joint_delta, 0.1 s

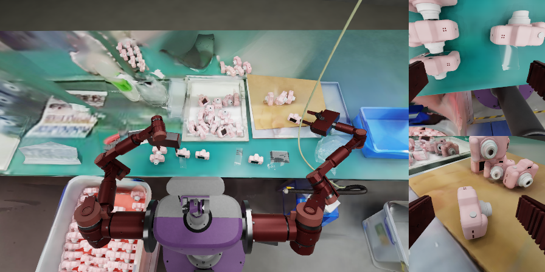R joints 149 -57 -43 -32 44 100 -95, 670 -614 110, 60 69 -40, 75 -66 1, 76. L joints 19 78 -33 -100 -68 119 -67, 437 195 131, 0 -1 -100, -13 -99 1, 92. Camera -113 -39 1284, 48 3 -88, 2 -100 -2

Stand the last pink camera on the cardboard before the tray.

R501496498528496478481498
